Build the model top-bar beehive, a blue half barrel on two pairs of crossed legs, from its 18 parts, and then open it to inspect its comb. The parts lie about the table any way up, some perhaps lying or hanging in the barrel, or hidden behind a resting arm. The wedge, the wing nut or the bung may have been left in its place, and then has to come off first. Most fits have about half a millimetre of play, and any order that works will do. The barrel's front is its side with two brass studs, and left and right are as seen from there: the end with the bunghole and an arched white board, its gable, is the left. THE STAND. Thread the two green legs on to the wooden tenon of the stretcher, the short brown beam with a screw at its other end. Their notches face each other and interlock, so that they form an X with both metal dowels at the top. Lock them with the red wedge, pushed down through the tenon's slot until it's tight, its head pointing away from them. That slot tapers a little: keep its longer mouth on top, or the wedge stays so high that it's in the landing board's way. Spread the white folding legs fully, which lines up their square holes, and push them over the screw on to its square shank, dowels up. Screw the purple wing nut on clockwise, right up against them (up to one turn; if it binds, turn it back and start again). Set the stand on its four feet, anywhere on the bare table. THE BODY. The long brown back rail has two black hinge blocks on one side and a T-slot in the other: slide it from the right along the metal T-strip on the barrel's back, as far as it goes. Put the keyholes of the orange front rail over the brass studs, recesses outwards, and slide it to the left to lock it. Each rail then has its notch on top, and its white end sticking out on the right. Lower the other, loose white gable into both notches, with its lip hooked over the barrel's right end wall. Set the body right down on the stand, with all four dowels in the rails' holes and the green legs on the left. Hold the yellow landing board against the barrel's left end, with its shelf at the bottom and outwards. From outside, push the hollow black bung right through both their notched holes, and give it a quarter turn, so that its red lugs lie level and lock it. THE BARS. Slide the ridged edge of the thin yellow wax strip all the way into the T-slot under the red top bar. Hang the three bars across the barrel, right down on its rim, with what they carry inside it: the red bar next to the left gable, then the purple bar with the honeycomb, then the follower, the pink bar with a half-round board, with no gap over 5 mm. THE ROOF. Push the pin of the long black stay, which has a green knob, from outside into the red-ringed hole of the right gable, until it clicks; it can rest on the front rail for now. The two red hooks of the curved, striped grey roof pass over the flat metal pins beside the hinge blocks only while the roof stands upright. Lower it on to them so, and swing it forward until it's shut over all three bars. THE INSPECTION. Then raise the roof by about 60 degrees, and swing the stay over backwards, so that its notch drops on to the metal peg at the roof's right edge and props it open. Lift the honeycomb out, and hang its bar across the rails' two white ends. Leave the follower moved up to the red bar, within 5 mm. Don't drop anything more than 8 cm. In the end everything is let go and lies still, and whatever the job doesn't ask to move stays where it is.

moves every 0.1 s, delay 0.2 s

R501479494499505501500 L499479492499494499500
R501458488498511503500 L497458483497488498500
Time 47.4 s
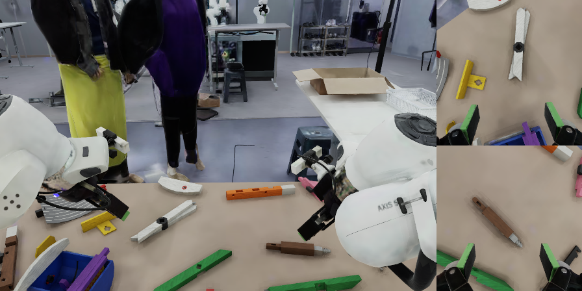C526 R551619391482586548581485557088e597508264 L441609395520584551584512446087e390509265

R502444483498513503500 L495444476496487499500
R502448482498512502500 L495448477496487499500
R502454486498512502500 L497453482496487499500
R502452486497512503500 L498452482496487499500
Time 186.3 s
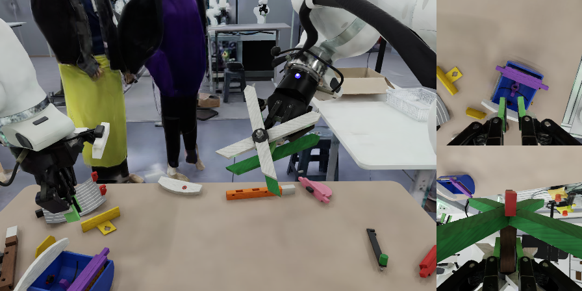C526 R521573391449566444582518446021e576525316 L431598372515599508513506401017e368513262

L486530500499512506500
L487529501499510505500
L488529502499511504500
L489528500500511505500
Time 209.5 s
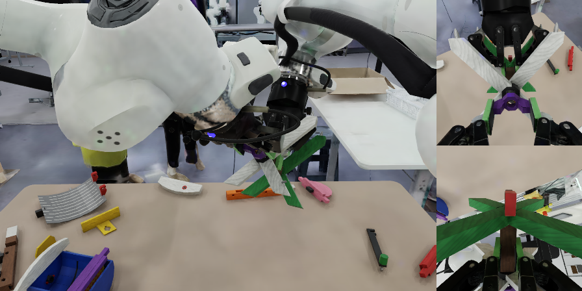C526 R525578385472575440586491449021e572525315 L517565375540570559586493450050e394508277

L502502502
hold
hold
hold
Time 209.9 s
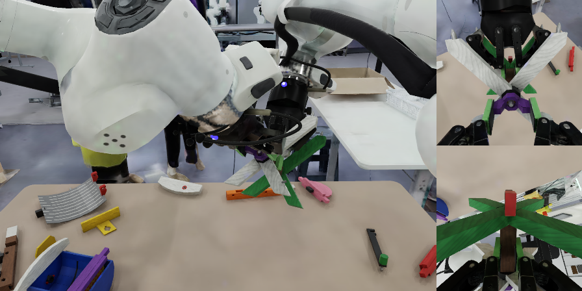C526 R525578385472575440586491449021e572525315 L518566376540570559586493450050e395508278

L500500501503506505490
L500501501507512510490
L501501501507513511490
L501501501507512511490
L501500501507513511490
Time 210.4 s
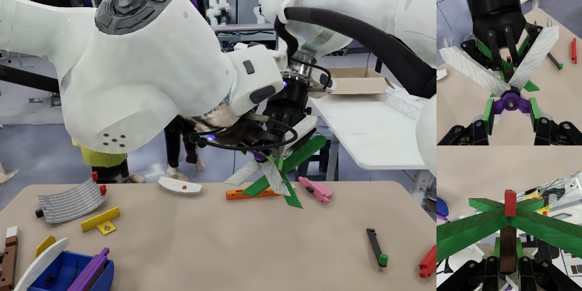C526 R525578385472575440586491449021e572525315 L518566376540570559578507438050e395508278

L501500501508513511490
L501501501508513511490
L501501501508513510490
L501501501507513510490
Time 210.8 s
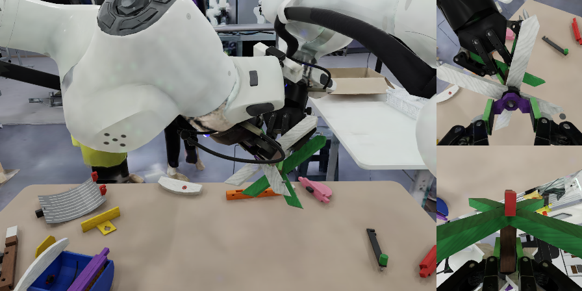C526 R525578385472575440586491449021e572525315 L518566376540569560562527427050e394508278

L501501501507513511490
L501501500508513511490
L501501500508513511490
L502501500507513511490
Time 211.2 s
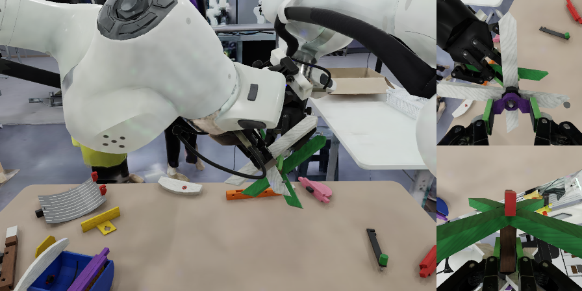C526 R525578385472575440586491449021e572525315 L518566376540569560541545421050e394508279

L502501500507513511490
L502501500507513510490
L502501500508513510490
L502501500508513511490
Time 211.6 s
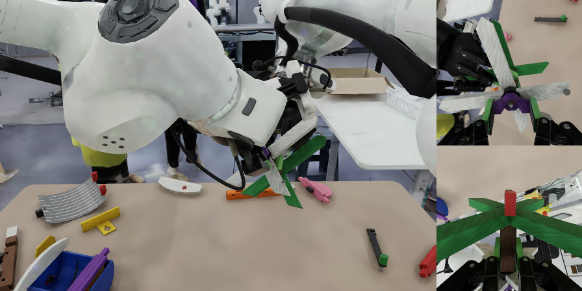C526 R525578384472575440586491449021e572525315 L518566376540569560520558421050e394508279

L502501500507513511490
L502501500507513511490
L502501500507513511490
L502502500507513510490
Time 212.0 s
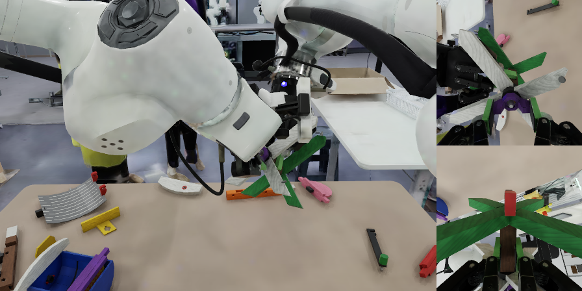C526 R525578384472575440586491449021e572525315 L518566376541568561491569428050e394508279

L502502500507513510490
L502502500508513511490
L502502499508513511490
L502502499507513511490
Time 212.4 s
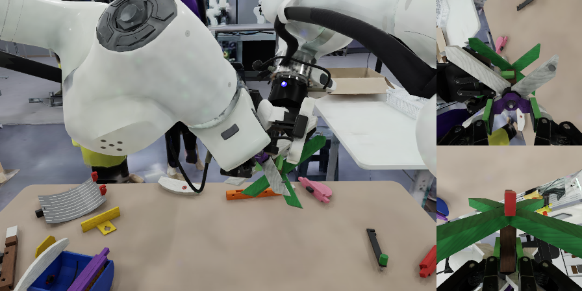C526 R525578385472575440586491449021e572525315 L518566376541568561467573441050e394508280

L502502499507514510490
L502502499507514510490
L502502499507513510490
L502502499507513511490
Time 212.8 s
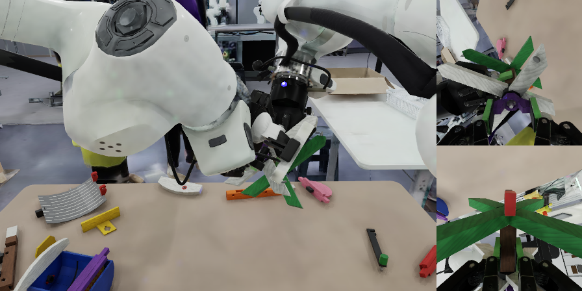C526 R525578385472575440586491449021e572525315 L518566377542567561445572458050e393508280

L502502499507513511490
L502502499507513511490
L502502499508513511490
L502502498507513511490
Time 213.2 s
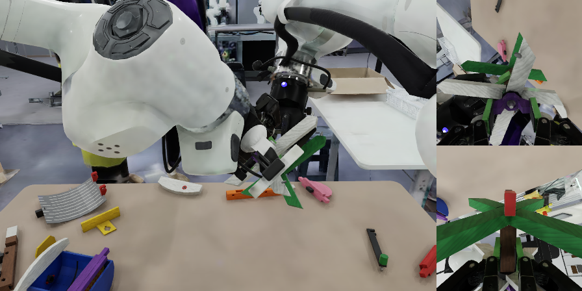C526 R525578385472575440586491449021e572525315 L518566377542567561427565479050e393508281

L502503498507514511490
L501503498507514510490
L501503498507513510490
L501503499507513511490
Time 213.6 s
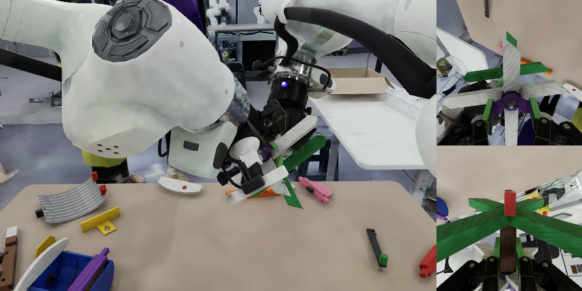C526 R525578385472575440586491449021e572525315 L518566377543567561415553501050e393508281

L501503499507513511490
L501503499507513511490
L501503499507513511490
L501503498507513511490
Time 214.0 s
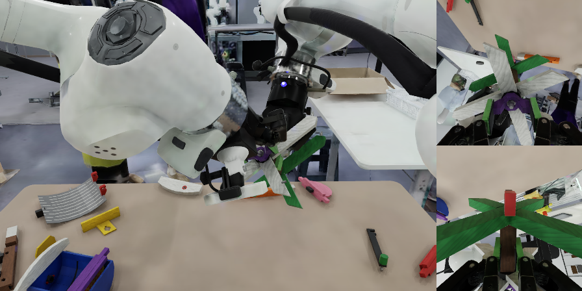C526 R525578385472575440586491449021e572525315 L518566377543567560410537524050e392508282

L501503498507513511490
L501503498503508506490
L501503498
L501503498
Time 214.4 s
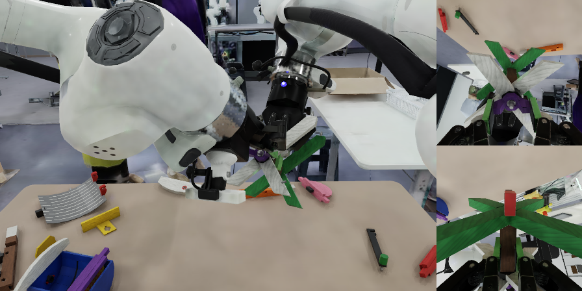C526 R525578385472575440586491449021e572525315 L519566377543567560411521541050e392508282

L501503498
L501503498
L501503498
L501503499
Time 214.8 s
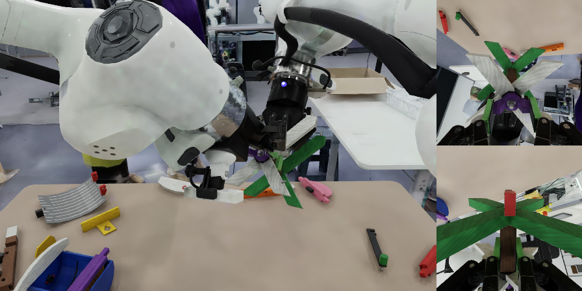C526 R525578385472575440586491449021e572525315 L519566377544567559411521541050e392508282

L501503499
L500503499
L500503499
L500503499
L500503499
L500503499
L500503499503505505490
L500503499507511510490
L500503499508513511490
L500502499507513511490
L500501500504507506490
